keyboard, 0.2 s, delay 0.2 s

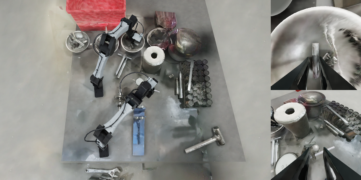R 105 1053 255, 49 67 55, 75 0 -66, 35. L -12 1247 687, 28 96 -11, -44 3 -90, 28. Camera 1280, 0 98 21, 100 0 0

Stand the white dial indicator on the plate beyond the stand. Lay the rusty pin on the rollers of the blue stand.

R> x14 L> f1 x3
